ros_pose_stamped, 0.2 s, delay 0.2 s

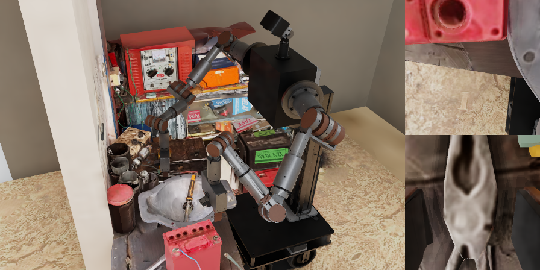R 496 -105 26, 1 0 -100, -28 -96 0, 38. L 454 452 259, 0 1 -100, 0 -100 -1, 72. Camera 871 1475 1358, -28 -78 -56, -94 34 0
right_pose: {position: {x: 0.4963, y: -0.1051, z: 0.0264}, orientation: {x: 0.990, y: -0.144, z: 0.006, w: 0.001}}
right_gripper: {position: 0.0380}
left_pose: {position: {x: 0.4543, y: 0.4522, z: 0.2586}, orientation: {x: -1.000, y: -0.001, z: 0.001, w: 0.005}}
left_gripper: {position: 0.0720}

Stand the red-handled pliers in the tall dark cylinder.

right_pose: {position: {x: 0.4961, y: -0.1044, z: 0.0204}, orientation: {x: 0.989, y: -0.145, z: 0.005, w: 0.001}}
right_gripper: {position: 0.0000}
left_pose: {position: {x: 0.4544, y: 0.4524, z: 0.2586}, orientation: {x: -1.000, y: -0.002, z: 0.002, w: 0.005}}
